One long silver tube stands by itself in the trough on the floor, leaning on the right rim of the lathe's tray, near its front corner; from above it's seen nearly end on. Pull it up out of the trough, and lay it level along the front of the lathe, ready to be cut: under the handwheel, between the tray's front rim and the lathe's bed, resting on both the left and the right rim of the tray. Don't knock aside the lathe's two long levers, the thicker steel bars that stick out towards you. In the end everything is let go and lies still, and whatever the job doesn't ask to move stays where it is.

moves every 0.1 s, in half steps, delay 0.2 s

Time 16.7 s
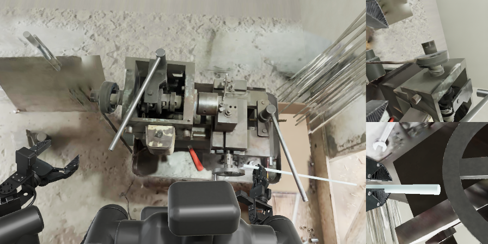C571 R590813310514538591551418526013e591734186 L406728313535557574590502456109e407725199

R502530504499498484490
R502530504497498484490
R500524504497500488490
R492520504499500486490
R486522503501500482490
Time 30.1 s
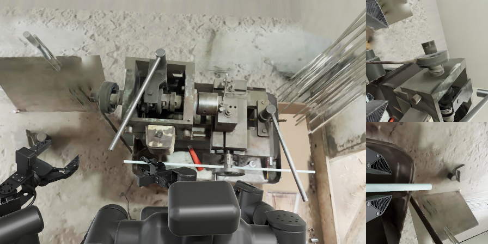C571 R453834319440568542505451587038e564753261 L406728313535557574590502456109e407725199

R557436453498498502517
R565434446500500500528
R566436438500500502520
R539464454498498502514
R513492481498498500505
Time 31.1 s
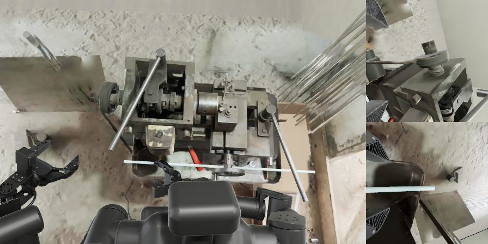C571 R469818306439568541505451587075e585752256 L406728313535557574590502456109e407725199

hold
hold
hold
hold
hold
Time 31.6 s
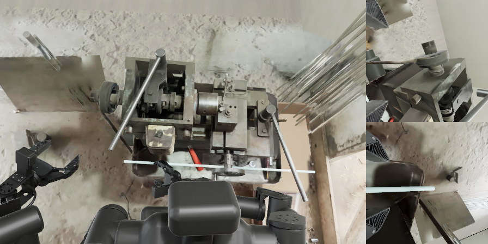C571 R469818306439568541505451587075e585752256 L406728313535557574590502456109e407725199

hold
hold
hold
hold
hold
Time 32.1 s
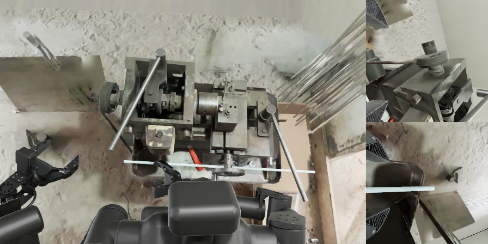C571 R469818306439568541505451587075e585752256 L406728313535557574590502456109e407725199

done
